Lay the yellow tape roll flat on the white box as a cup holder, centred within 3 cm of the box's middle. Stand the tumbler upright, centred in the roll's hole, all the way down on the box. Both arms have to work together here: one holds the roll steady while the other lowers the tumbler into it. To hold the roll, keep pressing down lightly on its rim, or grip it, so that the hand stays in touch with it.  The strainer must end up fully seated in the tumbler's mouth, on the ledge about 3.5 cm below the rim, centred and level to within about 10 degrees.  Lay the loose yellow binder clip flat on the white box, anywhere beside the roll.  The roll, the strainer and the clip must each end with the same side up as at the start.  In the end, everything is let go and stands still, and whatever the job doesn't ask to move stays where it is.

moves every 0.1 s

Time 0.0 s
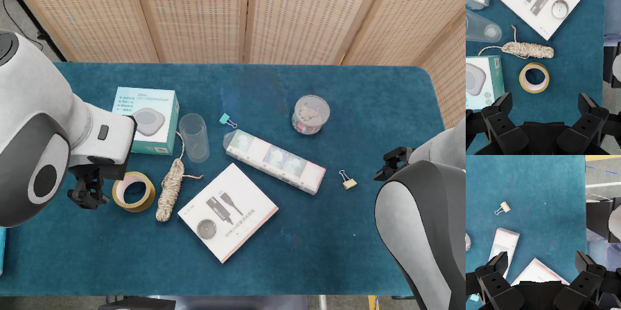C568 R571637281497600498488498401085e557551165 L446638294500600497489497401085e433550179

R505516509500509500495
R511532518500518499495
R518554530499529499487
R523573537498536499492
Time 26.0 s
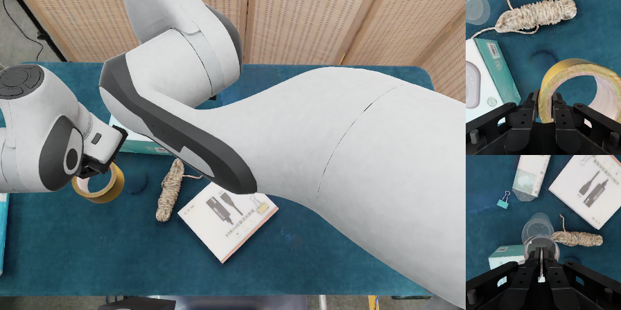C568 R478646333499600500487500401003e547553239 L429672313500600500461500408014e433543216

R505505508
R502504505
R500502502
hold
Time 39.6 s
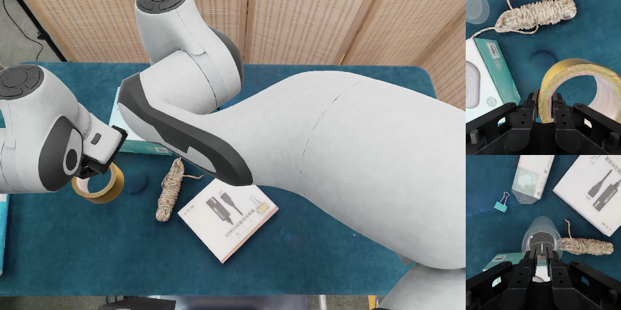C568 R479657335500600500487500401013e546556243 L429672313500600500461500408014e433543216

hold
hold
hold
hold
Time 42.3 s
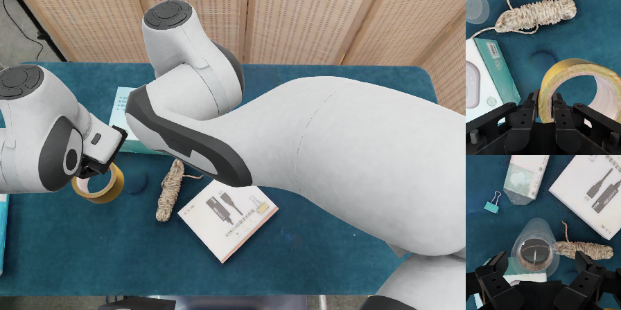C568 R479665332499600497488497401085e546557245 L429672313500600500461500408014e433543216

R500513509
R500506509503500499500
R501503509503500499500
R501502509503500499500
R501502509503500499500
R501502509503500499500
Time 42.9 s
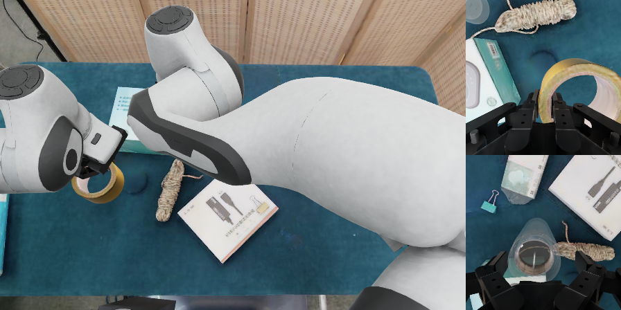C568 R479667333499600497488497401085e546558246 L429672313500600500461500408014e433543216

R501502509503500499500
R500502508503501499500
R499502505
R498502503
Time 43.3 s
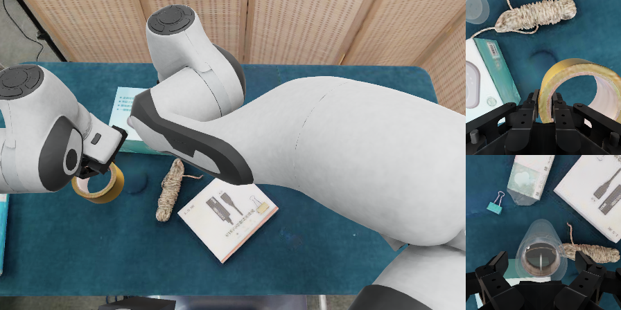C568 R480667334499600499489499401085e546558246 L429672313500600500461500408014e433543216

R497502501
R497502501
R497502501
R497502501
R497502500
R497502500
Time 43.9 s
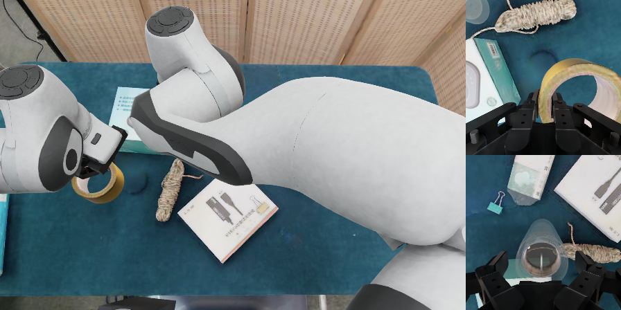C568 R480667335500600500488500401085e546558246 L429672313500600500461500408014e433543216

R497501500
hold
hold
hold
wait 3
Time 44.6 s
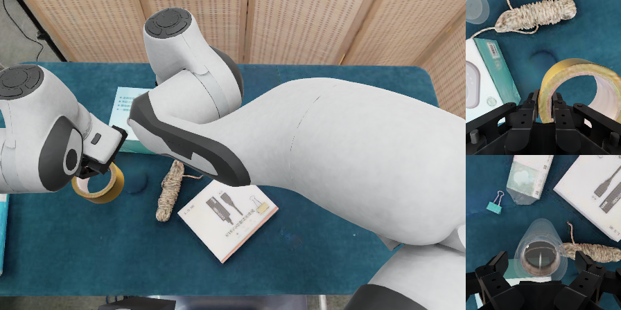C568 R479668334500600500488500401085e546558246 L429672313500600500461500408014e433543216

hold
hold
R500499501500500500460
R500500501500500500460
R500500501500500500460
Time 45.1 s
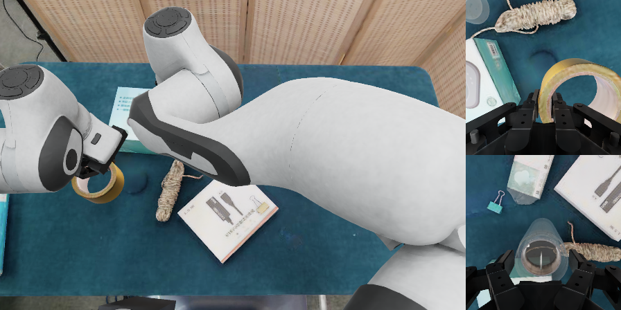C568 R479667335500600500488500401065e545558246 L429672313500600500461500408014e433543216

R500500500500500500460
R500501500499500500460
R500500500500500500460
R500500500500500500460
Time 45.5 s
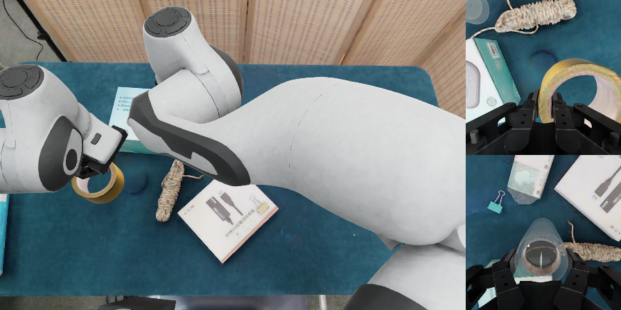C568 R479667335500600500488500401060e545558246 L429672313500600500461500408014e433543216

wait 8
R500482500
R500463500
R504442501 L519500497500498499490
R508423499 L538500494500496499490
R521417499 L563500490500493499490
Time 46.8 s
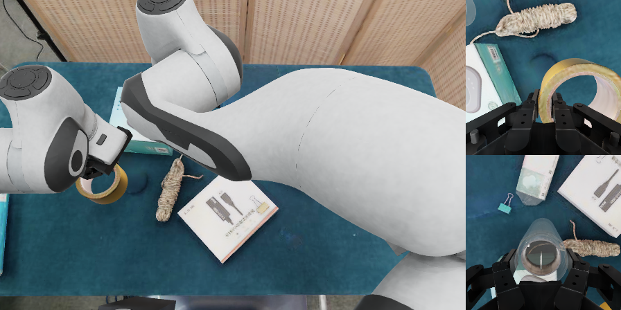C568 R480656338501600502486502401060e546557244 L433673312499600500461499408014e434543216

R533419498 L581499487500490499490
R553434502498498502490 L592497485501488499490
R568448506497498502490 L595496483501487499490
R571463507497498502490 L594496483501487498490
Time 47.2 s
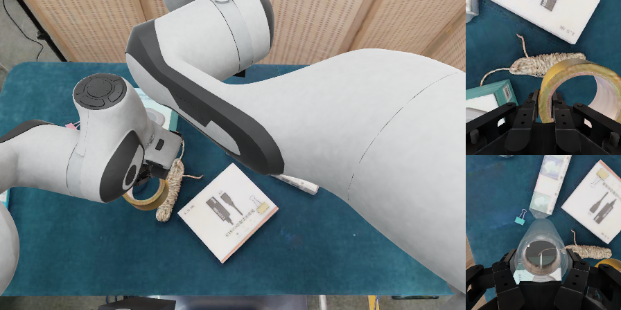C568 R494638342502600502486503401060e550552237 L459673309498600499469499405014e438543216

R567472506497498502490 L591497483501487498490
R549479501497497503490 L589502485501487498490
R534483496497497503490 L589508488500487498490
R517485491498497503490 L582520492499488498490
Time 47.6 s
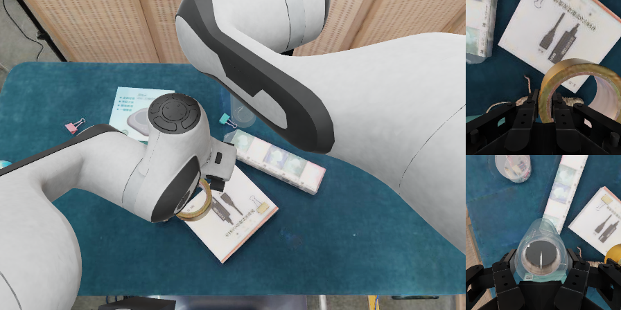C568 R511635347502600502485502401060e553551236 L484674302498600502478501402014e442543217

R506487488498497503490 L574531495498488498490
R500487486498497503490 L556538499498490498490
R499487486498497503490 L539540502497492499490
R499488486498497503490 L522528505498495499490
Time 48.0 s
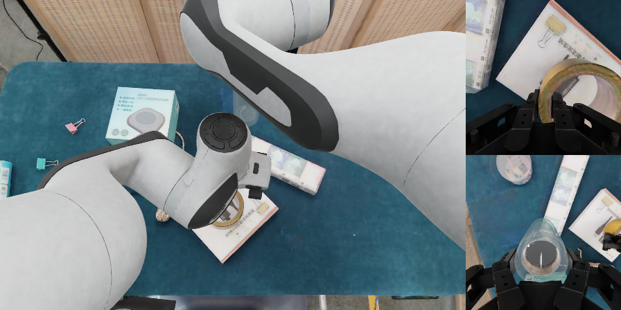C568 R512635347502600502485502401060e554551236 L500684300500600500485500401014e448544227

R499488486498497503490 L512515507499496500490
R499488486498497503490 L508504507
R499488486498497503490 L505497507
R499488486498497503490 L504495507
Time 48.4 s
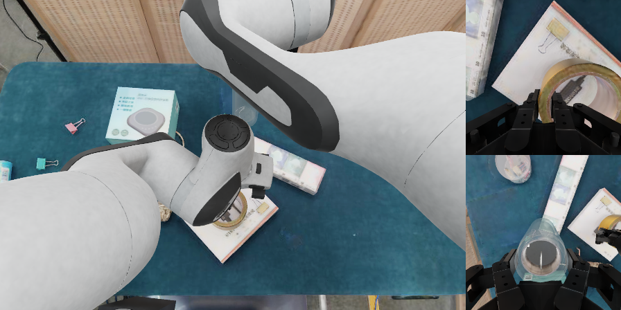C568 R511634346501600501487501401060e554551235 L502687300501600499486499401014e450546232

R501489488499498502490 L504496506
R502492491 L503496505
R503497494 L503497505
R502502495 L503497505
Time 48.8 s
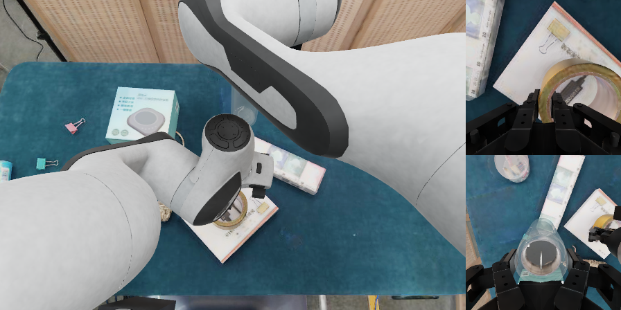C568 R511630344500600501488501401060e554549233 L502687300501600499486499401014e450546232

R502505496 L503497505
R502505497 L503497505
R502504498 L503497505
R501503498 L503497504
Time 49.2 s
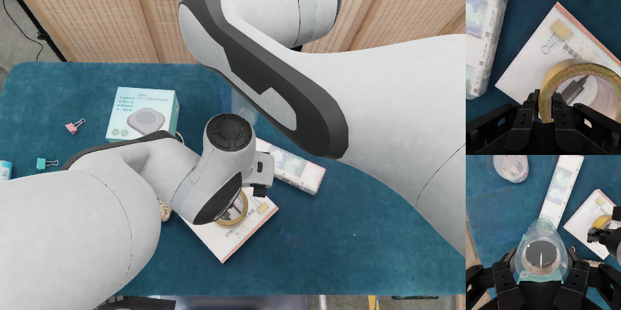C568 R511631344500600500488500401060e554549233 L502686301501600500488500401014e450546232

R501503499 L502498502
R501503498
R501503498
R501503498
R501503499
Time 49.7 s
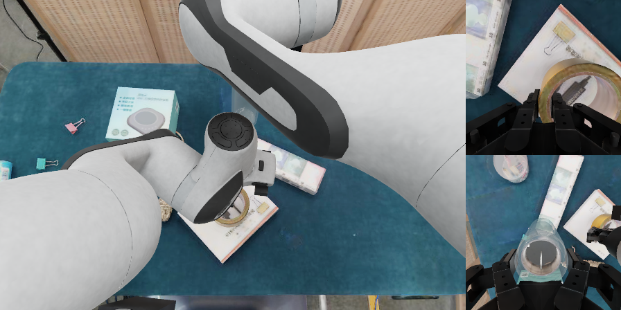C568 R511631344500600500488500401060e554549233 L503686302501600501488501401014e450546232

R501503499 L499506499
R501502499 L499511499
R500502499 L499518500
R500502499 L500522500
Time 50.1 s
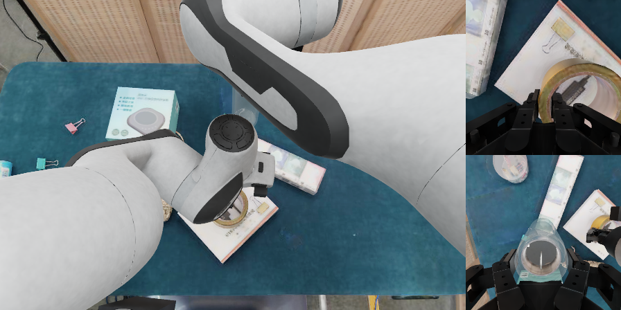C568 R511631344500600500488500401060e554549233 L502688301499600500488500401014e451546234

R500502499 L502522502
R500502499 L503520502
L503514502
L503508503
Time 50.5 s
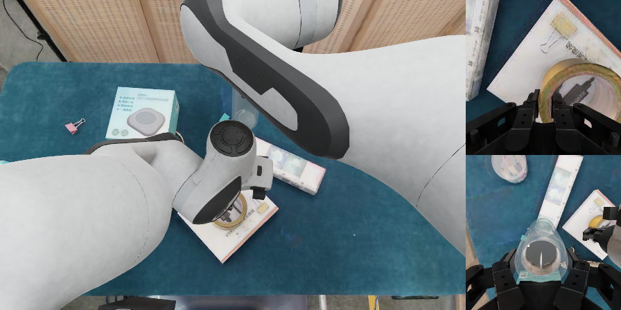C568 R511631343500600499488499401060e554549232 L502694301499600499488499401014e452548238

L503503503501500499524
L503500503501500499524
L502500503501500499524
L502501502501500499516
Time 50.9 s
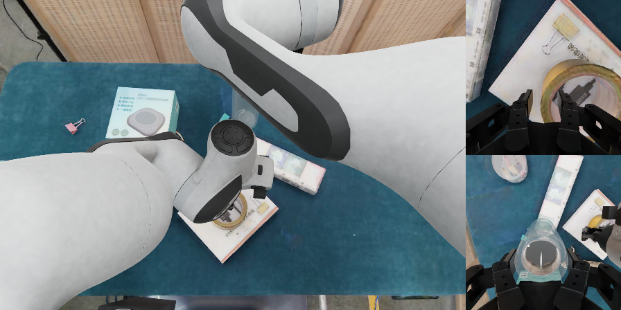C568 R511631343500600500488500401060e554549232 L502693301499600499488499401036e452548239

L501502501501500499505
L501502500
L501502500
L501502500
L500502500
L500502500
L500502500
L500502500
L500502500
L500503499
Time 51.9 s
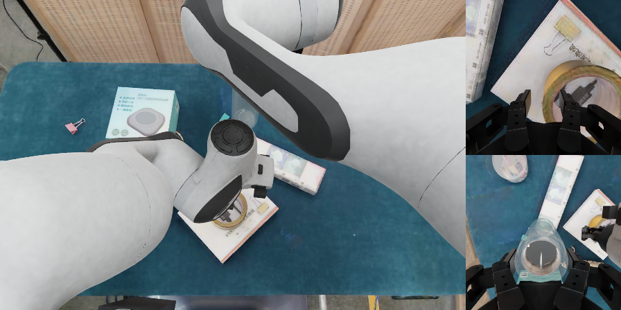C568 R511631343500600500488500401060e554549232 L502693302500600500488500401038e452548239

L499492499
L499480498
L499467497500500498500
L498454496499500496500
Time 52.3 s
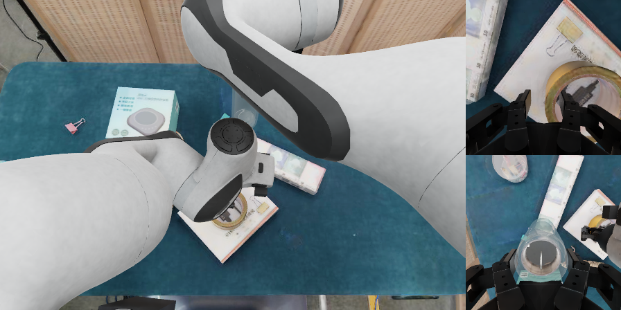C568 R511631343500600500488500401060e554549232 L503691303501600501489501401038e452547237

L497452491498501488509
L496455486497502480509
R501500487 L493469479496502469521
R502500473 L488482473496502462512
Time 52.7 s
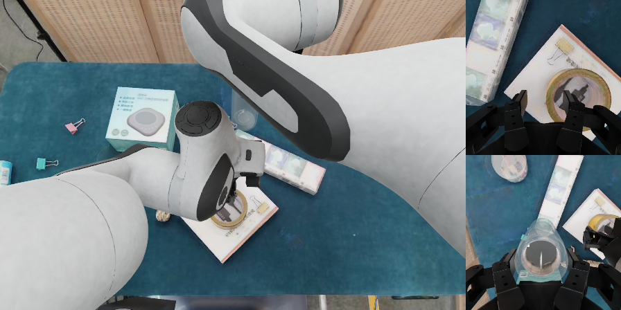C568 R511632342499600500488500401060e554549231 L504681302521598497490499401053e448545229

R503500456 L487490470496502457524
R506499443 L489493469496502452513
R508498433 L494493470496502449521
R509498428 L498491474497501448511
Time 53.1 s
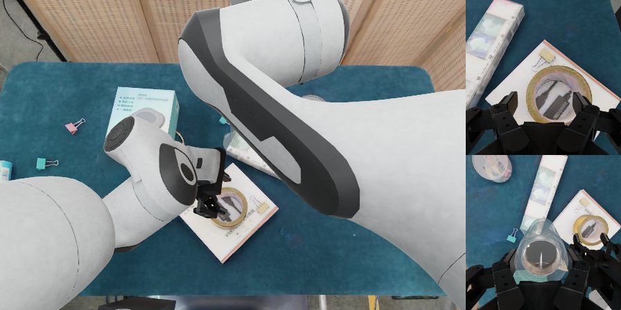C568 R511632328498600498488498401060e554545219 L500683295556582489488495401076e444544228

R510498427 L502493482500500455514
R509499427 L502499491501499464505
R504499431 L504505498502499478500
R498499435 L508508501502499486500
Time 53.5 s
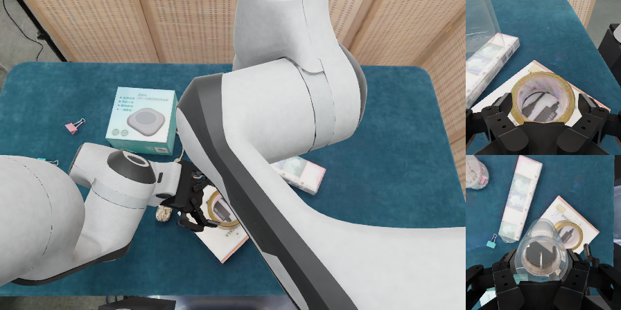C568 R513632308499600498487498401060e554543199 L497684289578561488487496401085e442545234

R488498445 L511504504503499491500
R479498452 L512498507503499493500
R473497465 L511493509504499493500
R470497474 L510493508504499494500
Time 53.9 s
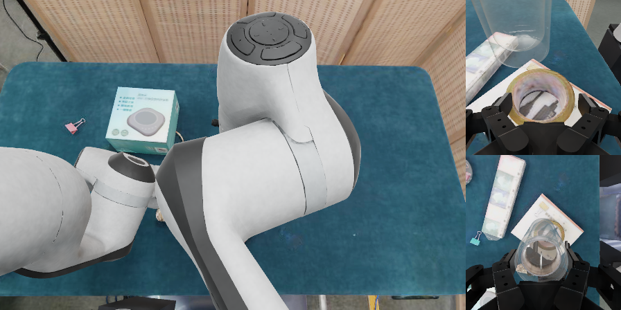C568 R508633294500600499490499401060e554544186 L498686289579560487487496401085e443546237

R474497484 L510493507503499494500
R479497491 L510493507503499494500
R486497496 L510493507503499494500
R491497499 L510493507503499494500
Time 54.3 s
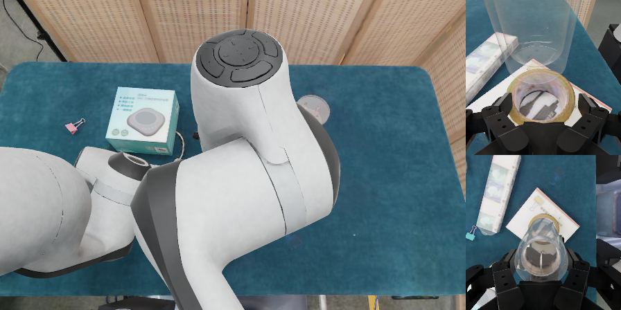C568 R503633291500600500490500401060e553544185 L498685289579559488487496401085e443546237

R493496500 L510493507503499494500
R494496500 L508495506503499495500
R494496499 L505498504503500497500
R494496499 L502500502
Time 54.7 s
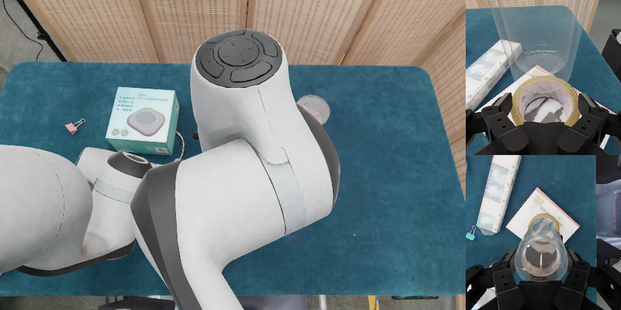C568 R503633291500600500490500401060e553544185 L500684291582557489488499401085e443546237

R494496499
R494496499
R494496499
R494496500
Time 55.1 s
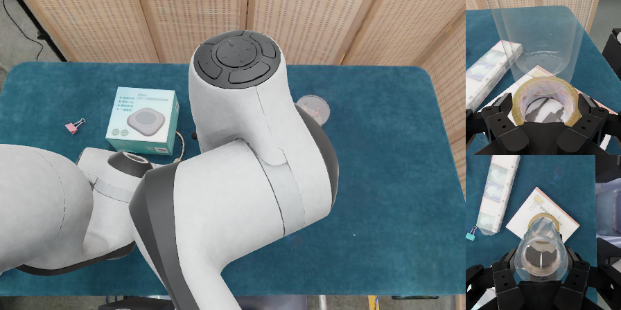C568 R503633291500600500489500401060e553544185 L500684291582556490488500401085e443546238

R495497500
R497497501
R499497502
R500497502
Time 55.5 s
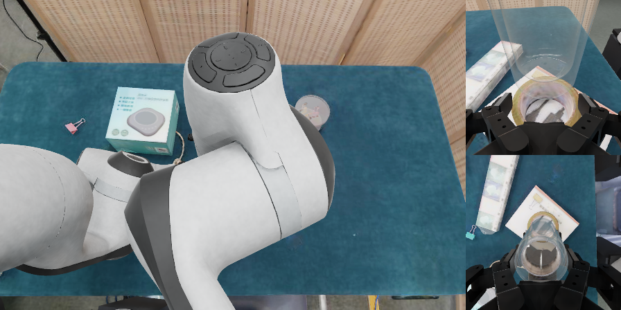C568 R502633290500600500488500401060e554544184 L500684291582556490488500401085e443546238

R500497502
R500497502
R500497502
R500497502
R500497502
R500498501
R500499501
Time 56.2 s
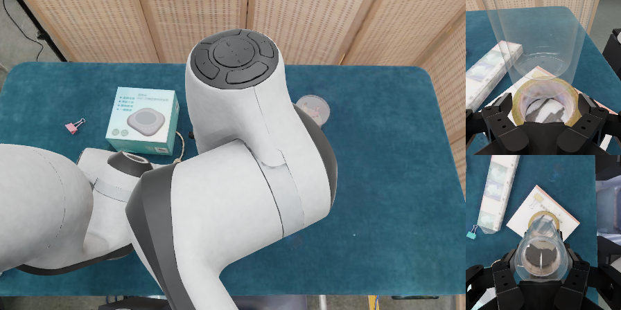C568 R502632291499600501488501401060e554544185 L500684291582556490488500401085e443546238

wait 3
L500501499
L499504498
L499504498
L499504498
L499504499
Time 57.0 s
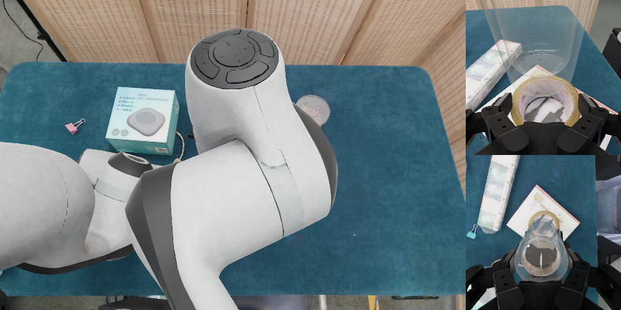C568 R502632291499600501488501401060e554544185 L500685291582556490488500401085e444547239

L499504499
L499504500
L499504500
L499504501
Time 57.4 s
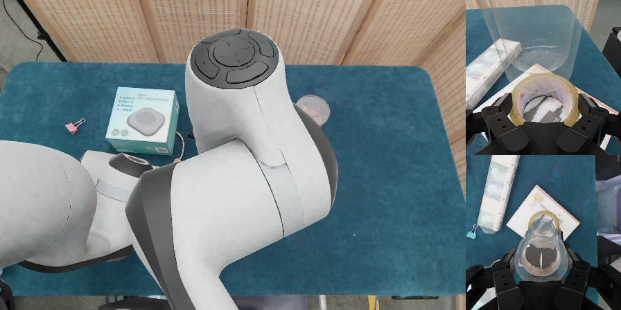C568 R502632291499600501488501401060e554544185 L500686290582556490488500401085e444547239

L500504501e498499497
L500504501e498499497
L499505501e499499496
L499505501e499499496
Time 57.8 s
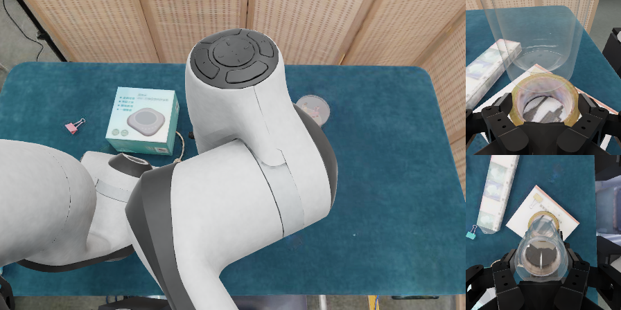C568 R502632291500600500488500401060e554544185 L500686290583556490488500401085e444547240

L499506501e499498495
L499506501e499498495
L499506501e499498495
L499506501e499498495
L499506501e499498495
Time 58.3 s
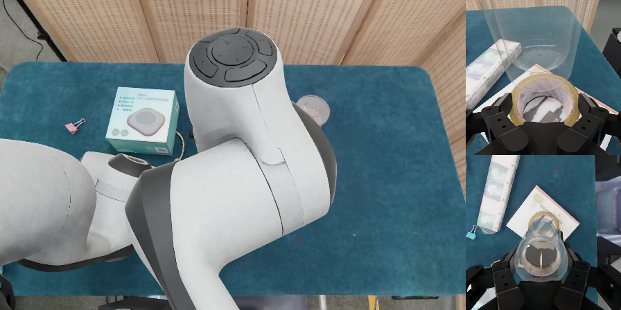C568 R502632291500600500488500401060e554544185 L500686290583555490488500401085e444547240

L499506501e499498495
L499507501e500498495
L499507501e500498494
R498507499 L499507501
R497514498 L499507501
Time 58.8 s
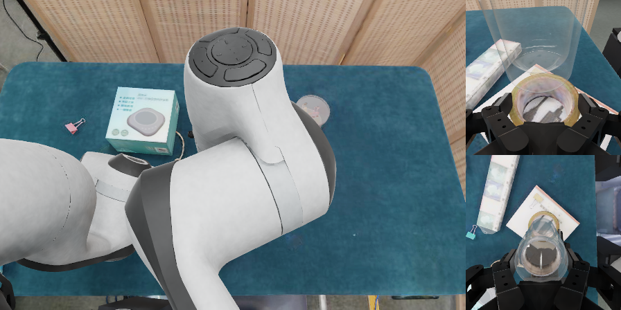C568 R502632291500600500488500401060e554544186 L500686290583555490488500401085e444547240

R496522498 L499507501
R496527498 L499507501
R498525499 L499507501
R499524499 L499507501
